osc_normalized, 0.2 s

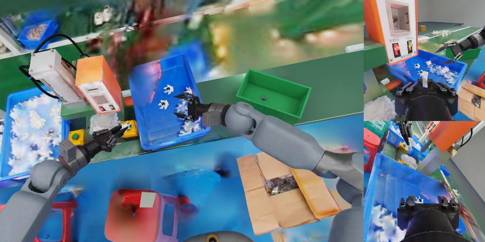R 639 29 137, 57 71 -41, 72 -19 67, 66. L 564 227 173, 61 -66 -45, -74 -67 -2, 13. Camera 152 -35 972, 44 5 -90, -15 -98 -13

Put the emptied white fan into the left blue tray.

[0.076, 0.054, -0.107, 0.142, 0.290, -0.322, -0.28, 0.014, 0.322, -0.025, 0.034, 0.038, 0.185, 1.00]
